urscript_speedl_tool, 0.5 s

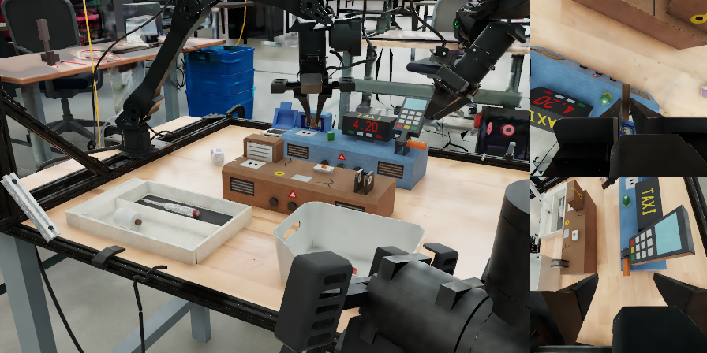R 340 265 963, -54 84 7, 52 27 81, 79. L 106 300 1066, 5 100 3, -99 5 14, 10. Camera 426, 0 38 92, 100 1 0

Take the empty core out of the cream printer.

speedl(in_tool([0.000, 0.000, 0.000, 0.00, 0.00, 0.00]), a=5) # right
rq_move(1) # right
speedl(in_tool([0.121, -0.049, 0.057, -0.04, 0.08, 0.97]), a=5) # left
rq_move(255) # left
